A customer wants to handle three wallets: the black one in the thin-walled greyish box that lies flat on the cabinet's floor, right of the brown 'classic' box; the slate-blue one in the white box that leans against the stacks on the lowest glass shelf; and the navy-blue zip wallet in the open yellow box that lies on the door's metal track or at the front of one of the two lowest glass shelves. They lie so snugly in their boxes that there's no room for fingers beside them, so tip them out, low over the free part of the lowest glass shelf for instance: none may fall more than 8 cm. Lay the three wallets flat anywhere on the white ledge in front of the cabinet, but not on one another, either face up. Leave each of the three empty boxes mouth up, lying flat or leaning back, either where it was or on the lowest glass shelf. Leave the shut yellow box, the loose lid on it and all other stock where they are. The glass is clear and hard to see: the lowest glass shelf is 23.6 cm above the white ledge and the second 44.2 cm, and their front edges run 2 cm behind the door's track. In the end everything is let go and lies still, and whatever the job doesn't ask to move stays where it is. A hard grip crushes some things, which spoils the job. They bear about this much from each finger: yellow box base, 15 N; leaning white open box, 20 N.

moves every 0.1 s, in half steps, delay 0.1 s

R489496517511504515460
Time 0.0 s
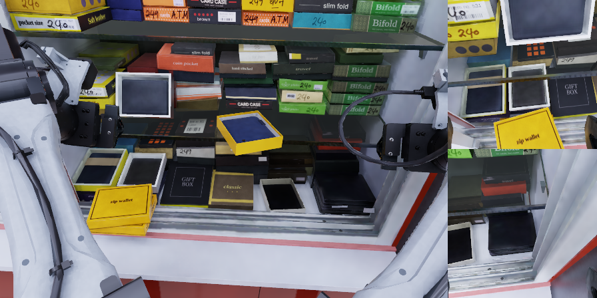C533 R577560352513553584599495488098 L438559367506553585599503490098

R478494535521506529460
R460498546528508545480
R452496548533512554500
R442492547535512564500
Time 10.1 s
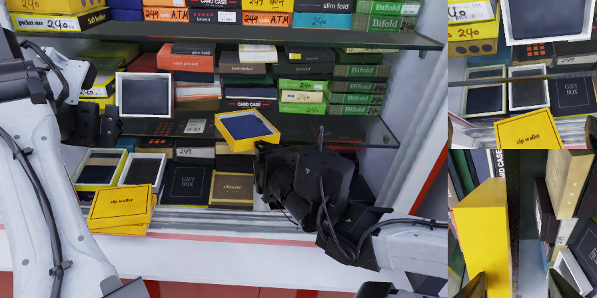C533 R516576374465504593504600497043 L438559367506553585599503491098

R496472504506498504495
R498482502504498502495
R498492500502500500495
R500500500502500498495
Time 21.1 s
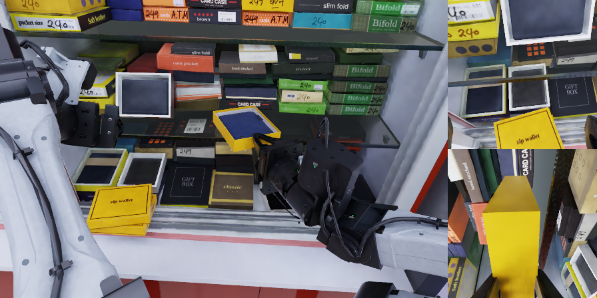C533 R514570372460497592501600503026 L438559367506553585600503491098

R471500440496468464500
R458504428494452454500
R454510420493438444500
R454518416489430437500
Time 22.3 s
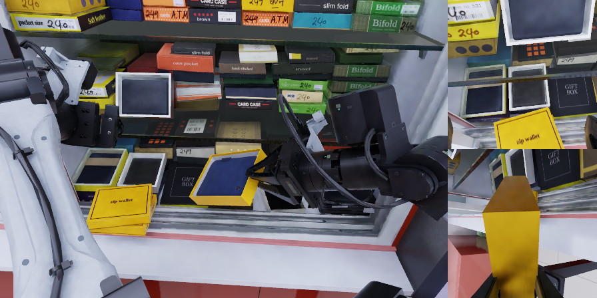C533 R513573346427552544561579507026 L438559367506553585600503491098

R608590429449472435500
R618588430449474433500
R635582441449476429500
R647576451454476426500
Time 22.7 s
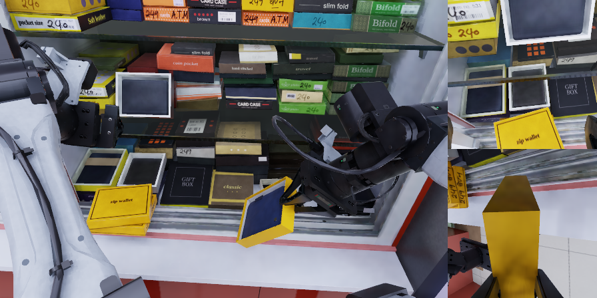C533 R530586343448581526583555495026 L438559367506553585600503491098

R644564471460478426500
R635552487466478426500
R598536495473486431500
R568522497479494435500
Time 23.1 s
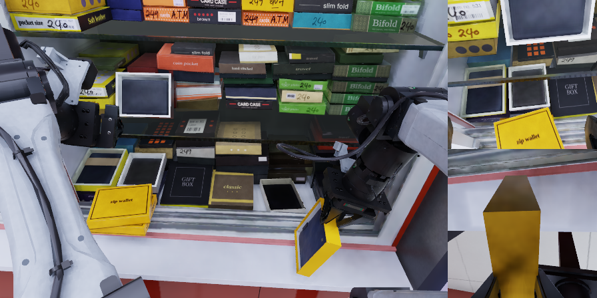C533 R551597345480598509597521491026 L438559367506553585600503491098

R517514489485498443500
R483510483486506451500
R473508479486510453500
R479506479488514453500
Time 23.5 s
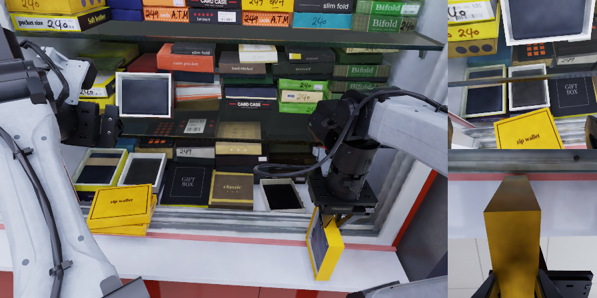C533 R549600346504600505600496500026 L438559367506553585600503491098

R491504482490516451500
R497502482490514453500
R507498482490512457500
R513494483490510461500
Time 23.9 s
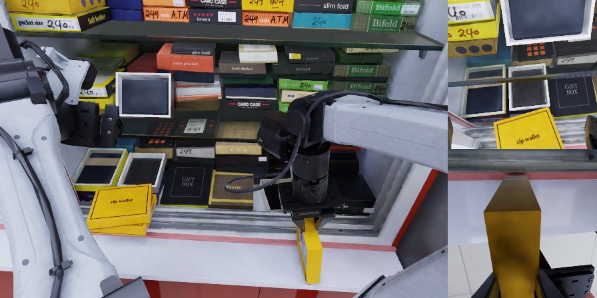C533 R540603347520598504598480500026 L438559367506553585600503491098

R525490479490506467500
R533488478487504471500
R543484476487502475500
R551480477487500477500
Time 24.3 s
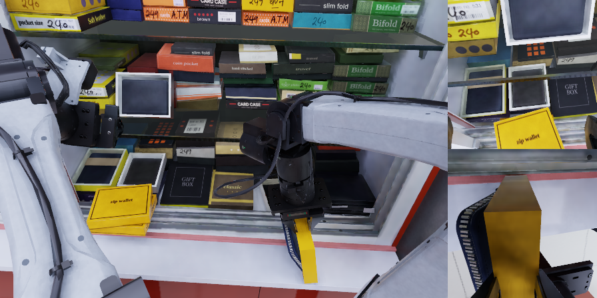C533 R538604347527596504596473498026 L438559367506553585600503491098

R555476475487502481500
R557472475489502485500
R549472474489500485500
R541476474489498485500
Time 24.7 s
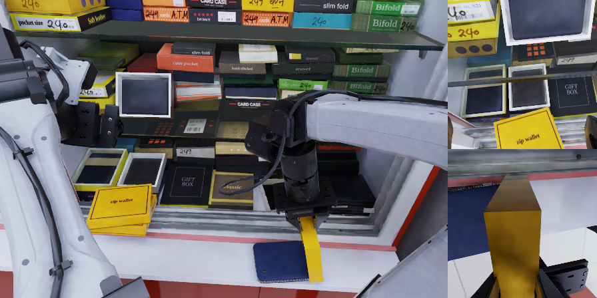C533 R541603348528596503596473495026 L438559367506553585600503491098

R535482474487496483500
R533484474487498483500
R533484474487498483500
R533484474487498483500
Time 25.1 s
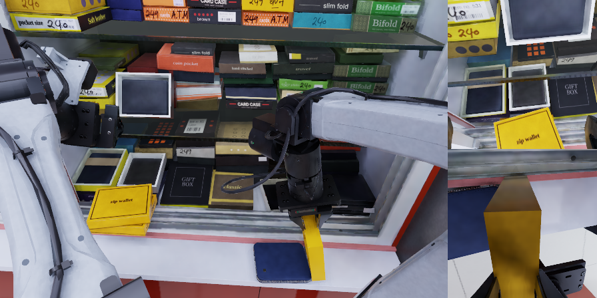C533 R542602348528596504596472495026 L438559367506553585600503491098

R531488474487498485500
R525492475489498487500
R519494479490500492500
R513496485492500494500
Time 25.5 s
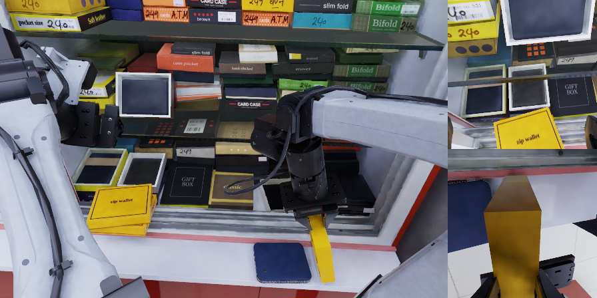C533 R545601346532595501595468497026 L438559367506553585600503491098

R506498490
R502498496
hold
hold
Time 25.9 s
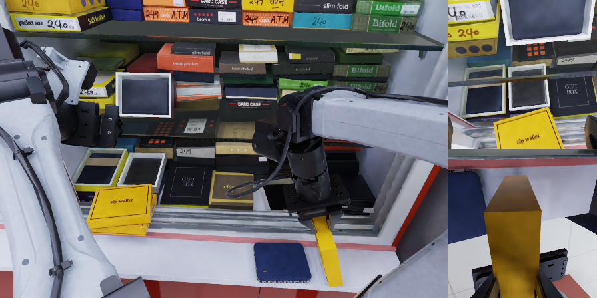C533 R546600344534594499594465498026 L438559367506553585600503491098

hold
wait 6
R500488498499498516500
R502474496500494532500
R490448501516496545500
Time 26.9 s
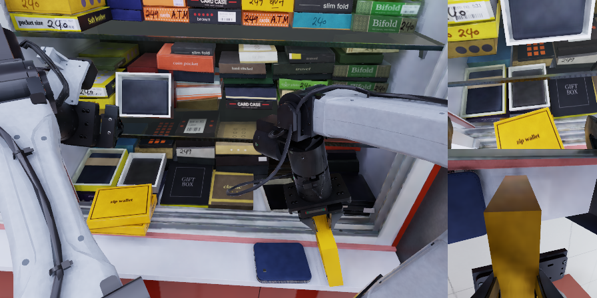C533 R547599345533595498595467498026 L438559367506553585600503491098

R472426507531496552500
R437410515549494555500
R413404520559496557500
R391400521565494561500
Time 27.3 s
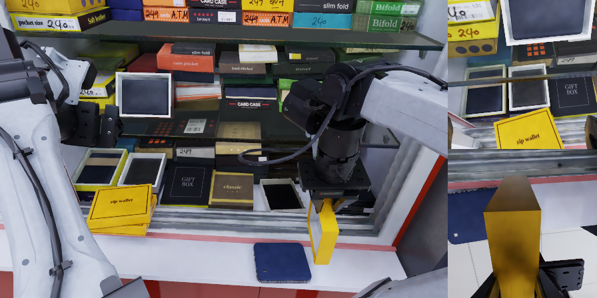C533 R544587346510598517599491495026 L438559367506553585600503491098

R381396524567494569500
R379392526566498575500
R380384530566500577500
R382382534566508581500
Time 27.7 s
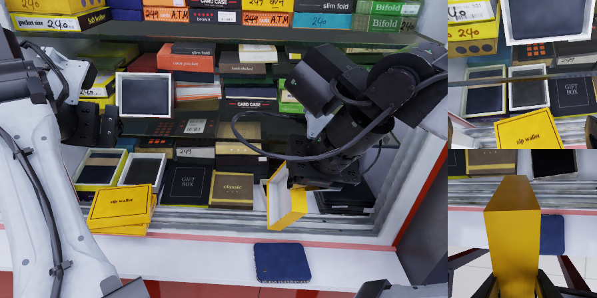C533 R528573346478586546598521506026 L438559367506553585600503491098

R388384538564512585500
R400394543556522591500
R408390545551528597500
R427398548547538598500
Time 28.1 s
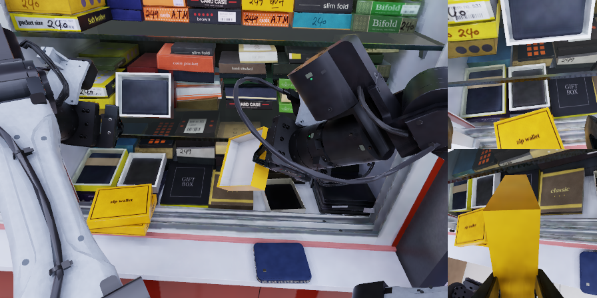C533 R513562348453559566585550516026 L438559367506553585600503491098

R445402549541544600500
R477418553535552600500
R499426556531558600500
R521440551525562599500
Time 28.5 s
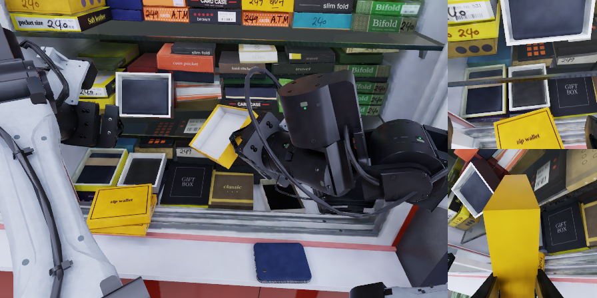C533 R505558354452529583566574513026 L438559367506553585600503491098

R534450548523562599500
R544468542519560597500
R552482537517560597500
R552502533513556593500
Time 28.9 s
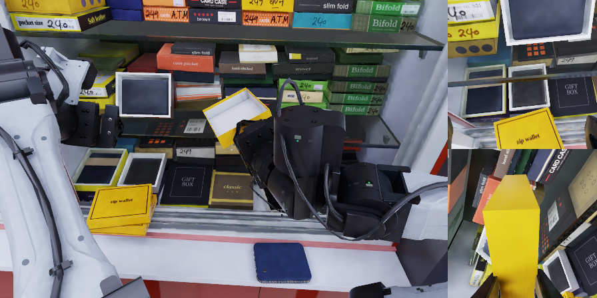C533 R508557362473506596539592505026 L438559367506553585600503491098

R553514529511552591500
R536528534508536573500
R524534541505524558500
R507536550498510540500
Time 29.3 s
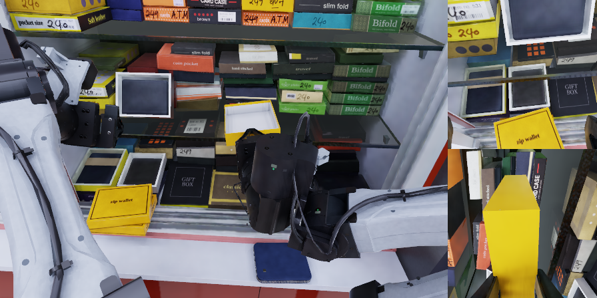C533 R512565368498499600512599501026 L438559367506553585600503491098

R493540554493500524500
R490530550493494516500
R484516545493490512500
R489502527498492510500
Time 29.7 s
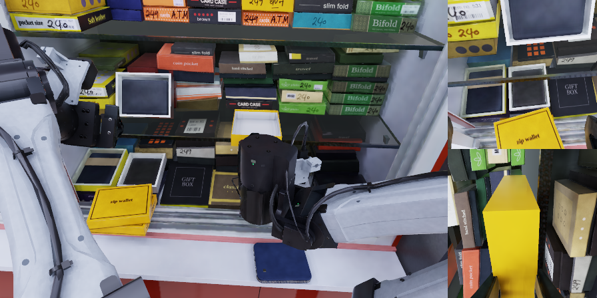C533 R514571377506503600504600497026 L438559367506553585600503491098

R493500514500496506500
R492500502502494504500
R492500502
R492498500502494502500
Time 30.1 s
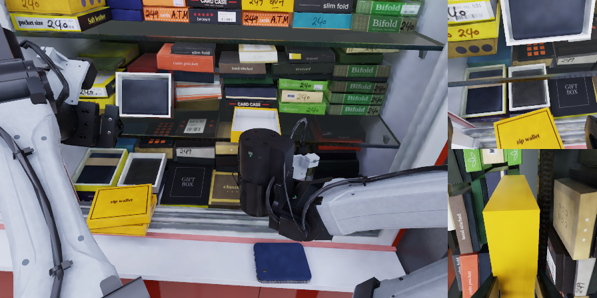C533 R514572379506504600502600496026 L438559367506553585600503491098

R492500500
R492498500
R492498500502494502500
R492498500
R494498500
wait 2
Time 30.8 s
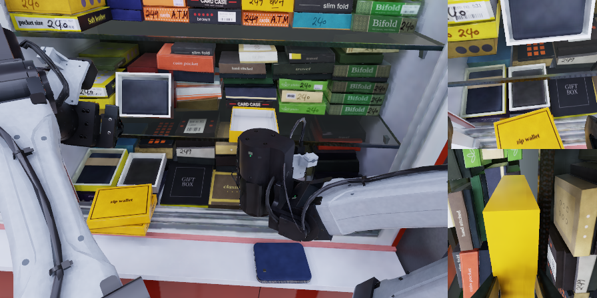C533 R513571379504504600501600496026 L438559367506553585600503491098

hold
hold
hold
hold
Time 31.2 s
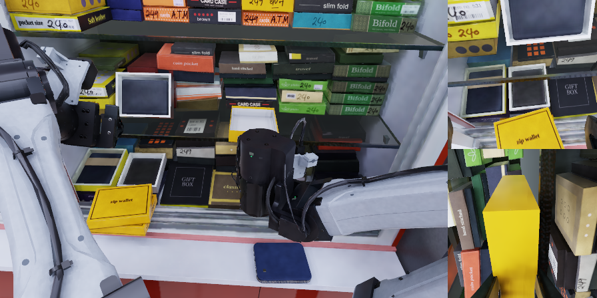C533 R513571379503503600501600497026 L438559367506553585600503491098

hold
R502502500498500500530
R500502500498500500530
R500500500500500500517
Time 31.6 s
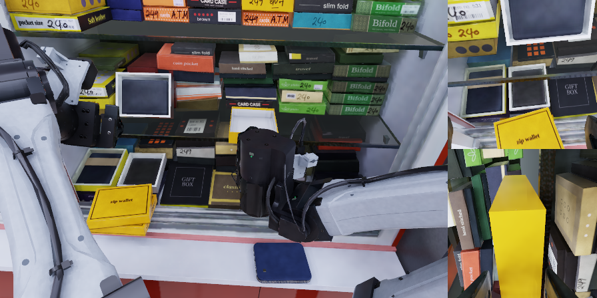C533 R513571379503503600501600497047 L438559367506553585600503491098

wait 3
R502502500498502500500
R502504498
R505510480496502494500
R506512460495502490500
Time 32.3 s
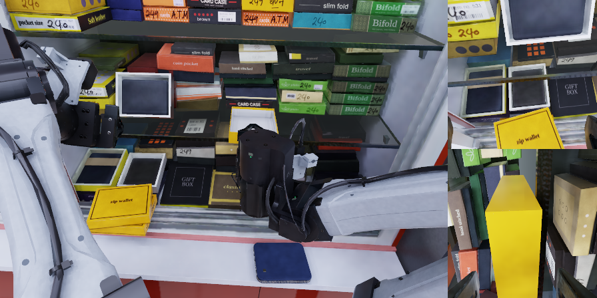C533 R513572379503504600502600496056 L438559367506553585600503491098

R511528448491496476500
R513542445490490461500
R514568457487476441500
R508586466484464427500
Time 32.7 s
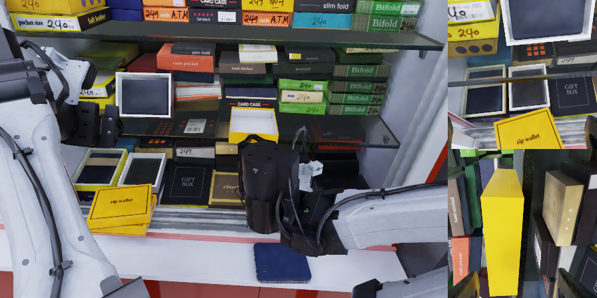C533 R514576372498507600512599493056 L438559367506553585600503491098

R511596479482458419500
R513600485480454415500
R520600493480456413540
R520600495478456411540
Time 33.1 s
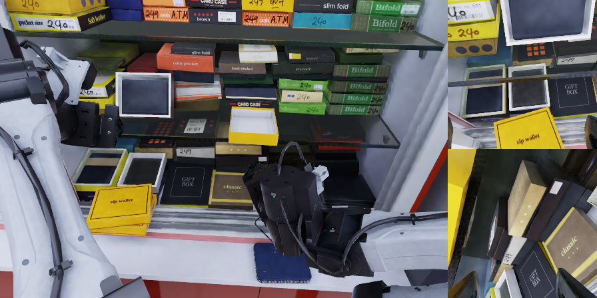C533 R518589369486519597548587490066 L438559367506553585600503491098

R522594497478456413522
R526590499476456415500
R532582502474456417500
R536578502472456418500
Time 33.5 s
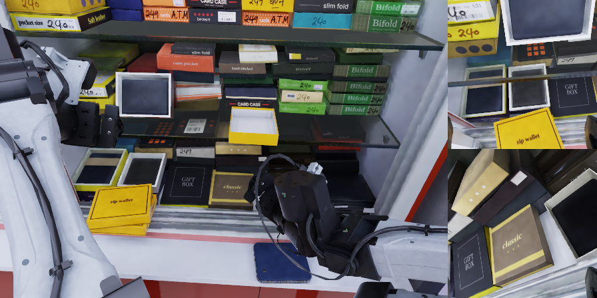C533 R525603370483537591580559491097 L438559367506553585600503491098

R536570502470454422500
R536558506470454426500
R531536512471456434500
R527520515473458443500
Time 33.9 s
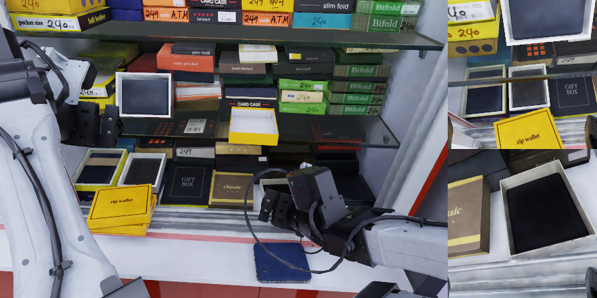C533 R535615372488559580597523498097 L438559367506553585600503491098

R521504519480466457500
R517494525486476469500
R511488523497488482500
R509482522505498488500
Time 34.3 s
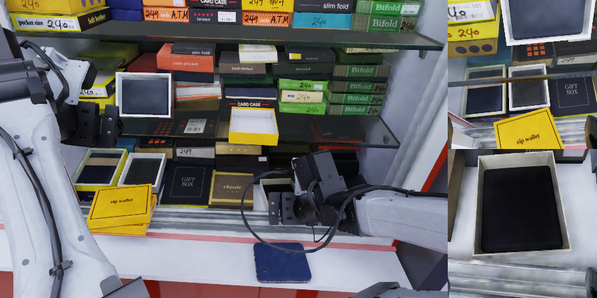C533 R540617374493571571600502509097 L438559367506553585600503491098

R503482516508500494500
R503482514508502496500
R503482514508502498500
R503482514508502498500
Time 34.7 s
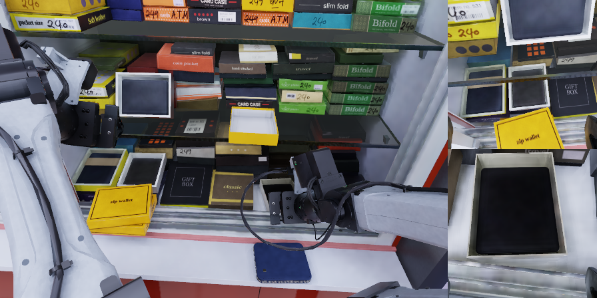C533 R541617375493571570599499511097 L438559367506553585600503491098

R501482514508502498500
R501482514508502498500
R501482514506502500500
R499484514506502500500
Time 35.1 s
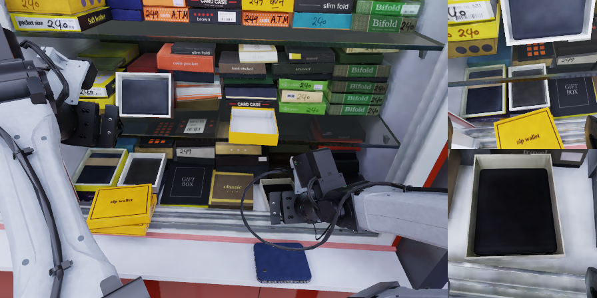C533 R541617375494571571599498510097 L438559367506553585600503491098

R499486510
R500494506
hold
hold
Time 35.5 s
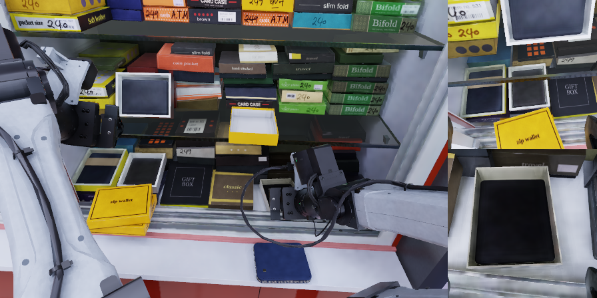C533 R541615377495569572600498509097 L438559367506553585600503491098

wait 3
R489496527508498506500
R479492555515494511500
R479504567513494511500
R477510567511492511500
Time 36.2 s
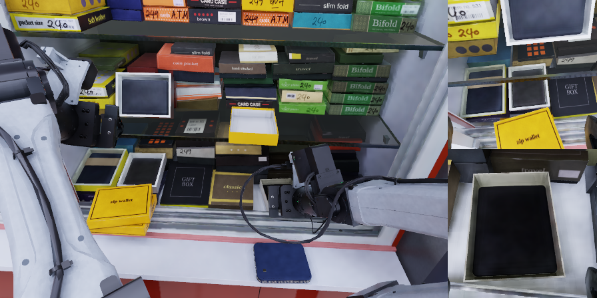C533 R541617381495568573600498509097 L438559367506553585600503491098

R477514559509494510500
R479520551508494508500
R486530531500494504500
R493540516492496502500
